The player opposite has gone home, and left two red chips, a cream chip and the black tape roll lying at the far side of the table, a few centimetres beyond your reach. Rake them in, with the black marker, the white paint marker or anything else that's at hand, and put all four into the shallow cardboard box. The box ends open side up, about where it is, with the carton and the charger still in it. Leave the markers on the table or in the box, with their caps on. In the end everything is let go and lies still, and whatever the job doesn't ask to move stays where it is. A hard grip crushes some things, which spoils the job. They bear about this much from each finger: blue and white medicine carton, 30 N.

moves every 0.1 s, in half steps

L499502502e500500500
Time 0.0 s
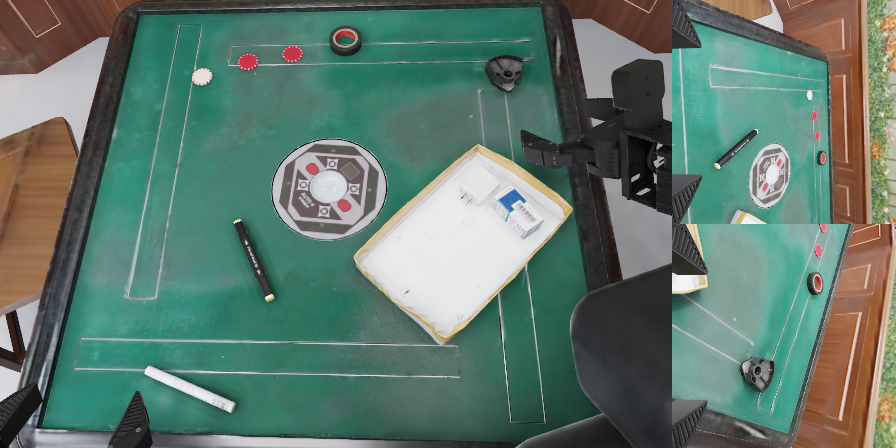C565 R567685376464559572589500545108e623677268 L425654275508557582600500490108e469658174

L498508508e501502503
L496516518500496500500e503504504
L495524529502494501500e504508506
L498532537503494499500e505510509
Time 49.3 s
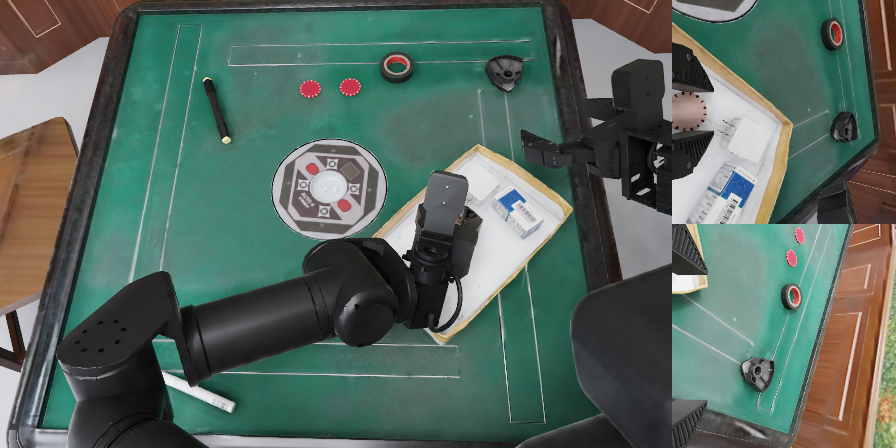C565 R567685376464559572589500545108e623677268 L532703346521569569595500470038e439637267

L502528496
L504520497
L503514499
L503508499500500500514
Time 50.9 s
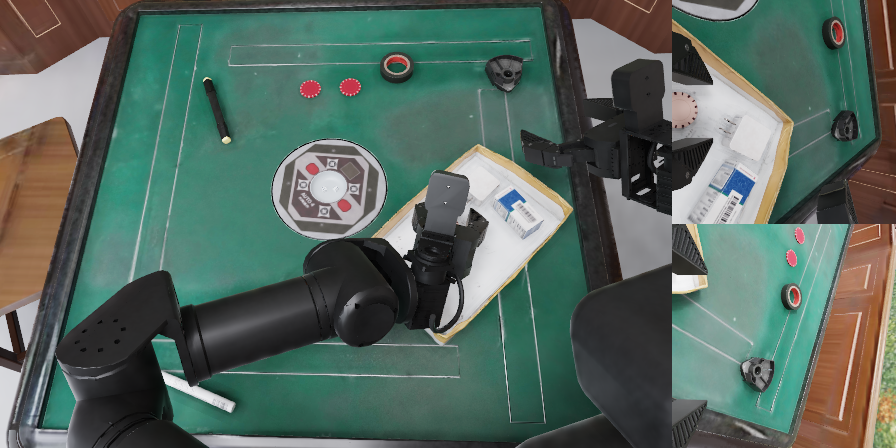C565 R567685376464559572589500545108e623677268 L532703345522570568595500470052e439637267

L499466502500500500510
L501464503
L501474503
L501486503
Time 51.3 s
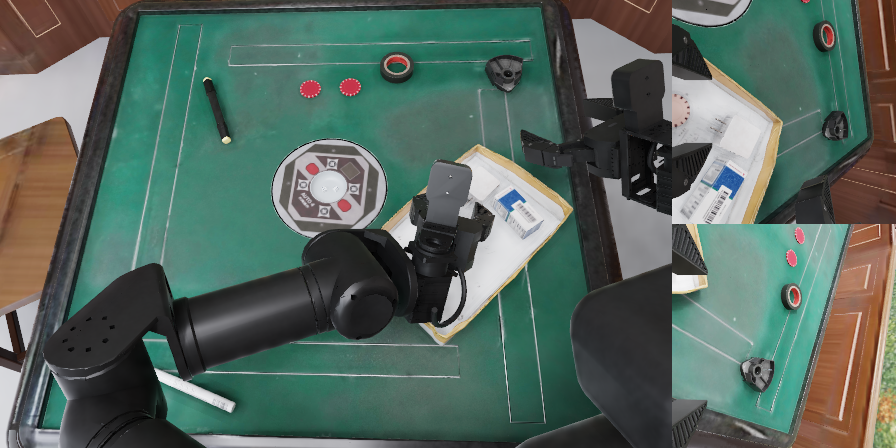C565 R567685376464559572589500545108e623677268 L532697345522570568595500470061e438634268

hold
hold
hold
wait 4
L500496509503500499500e502502501
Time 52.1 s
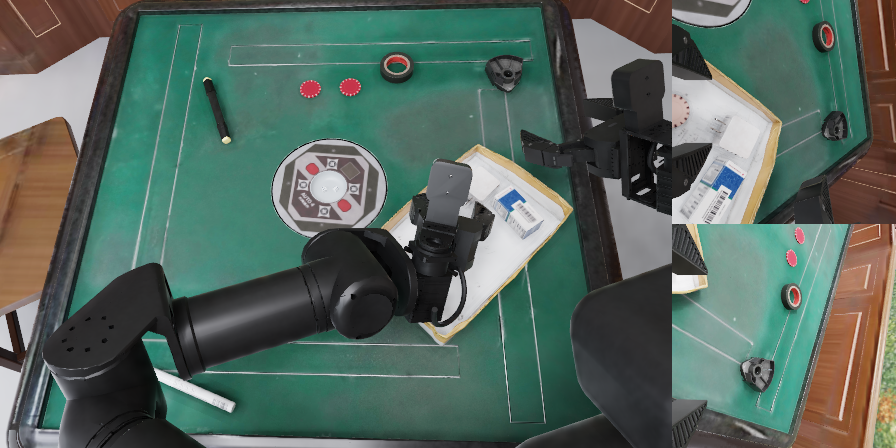C565 R567685376464559572589500545108e623677268 L532697345522570568595500470061e438634268

L497486534509500500500e506504505
L496474571515498500500e514506513
L490462601520496500500e521510521
L483448627523496502500e527512523
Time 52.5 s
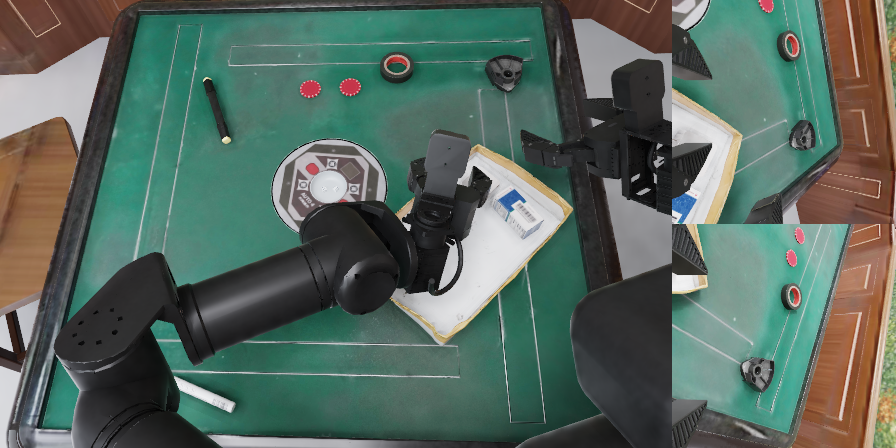C565 R567685376464559572589500545108e623677268 L531690361521561577596504471061e441635271

L469436647525494503500e532514526
L457428659526490501500e537514529
L440428662524486500500e541516530
L421434655519482502500e546518530
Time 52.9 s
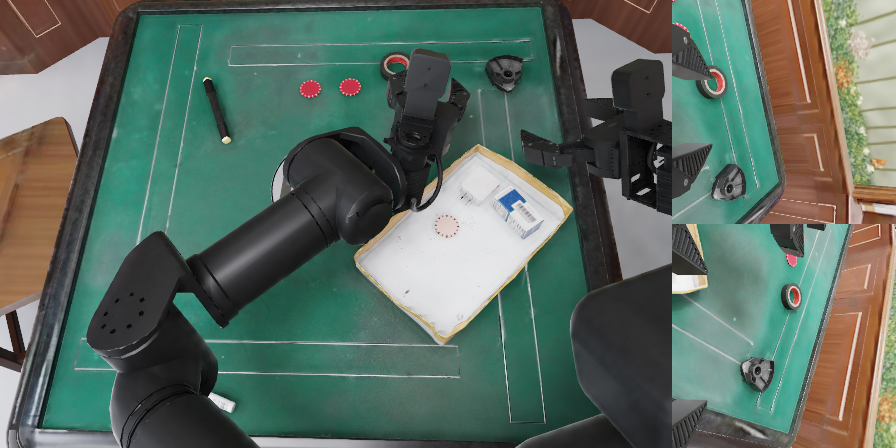C565 R567685376464559572589500545108e623677268 L525676389516547587597510476061e448637276

L402448644514480502500e548518529
L388468631507478499500e547516526
L377498608499476497500e548516525
L373526584492474494500e550518521
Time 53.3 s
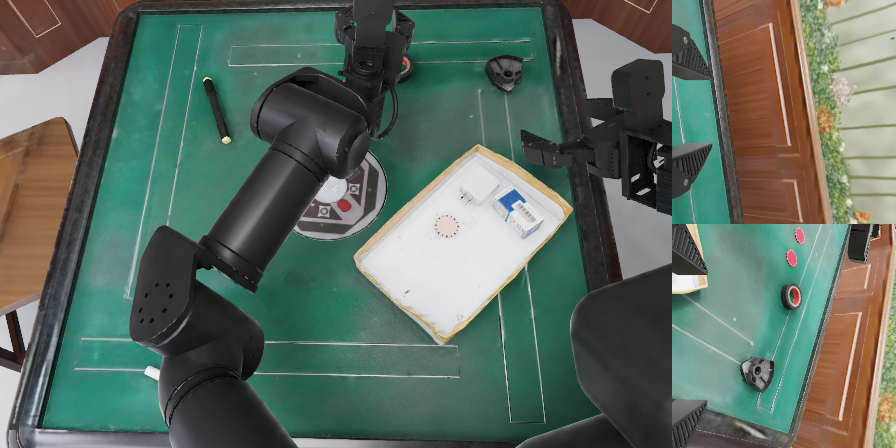C565 R567685376464559572589500545108e623677268 L501668418502542591599513492061e459640282

L376560557484476492500e547518518
L390588533478478490500e546516515
L407608510476480489500e541514512
L427618490475484488500e536514508
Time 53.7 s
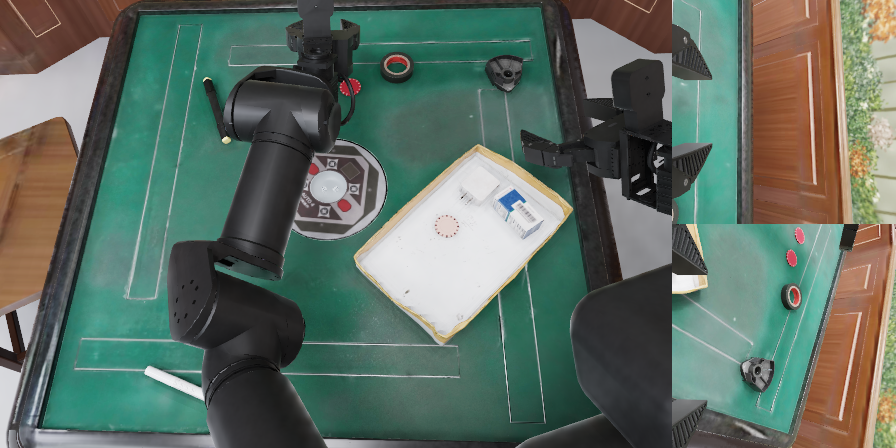C565 R567685376464559572589500545108e623677268 L481685424492554584600507505061e467643286

L447618475473488487500e532512506
L465604471477492487500e527510504
L481582474483494490500e519508502
L490554480488496492500e511506501
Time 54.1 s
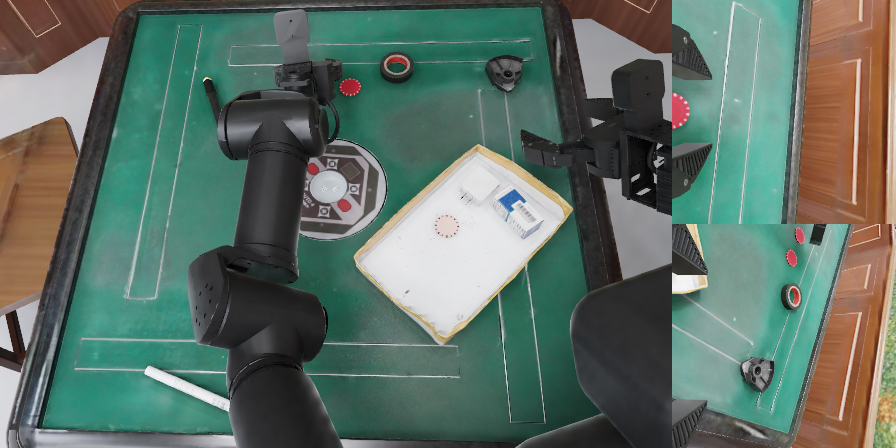C565 R567685376464559572589500545108e623677268 L475702419492566575600501509061e472644287

L498524490495498497500e504502500
L497508496
L499506497
L498504499
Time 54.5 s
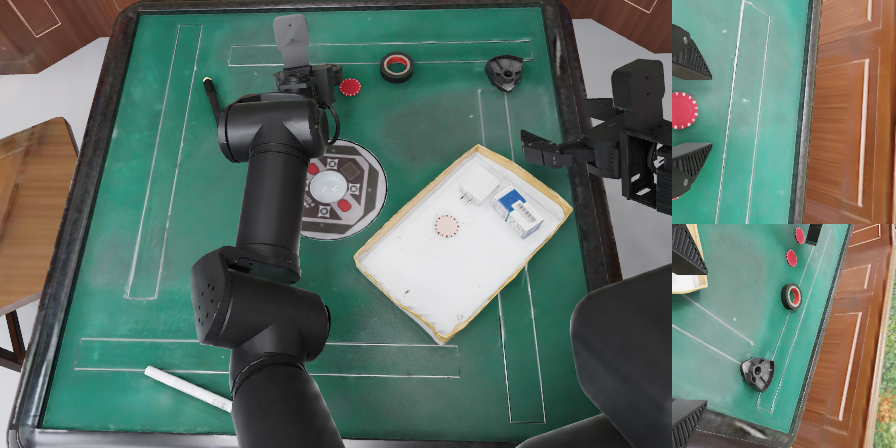C565 R567685376464559572589500545108e623677268 L475704419492567574599500510061e473645287

hold
hold
hold
hold
L500512500
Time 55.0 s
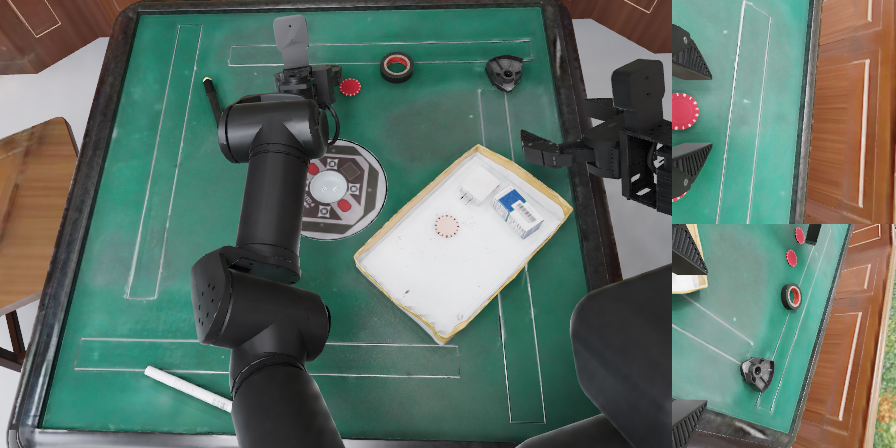C565 R567685376464559572589500545108e623677268 L474704419492567574599500510061e473645287

L500522500
L501528498
L501524498
L501522498
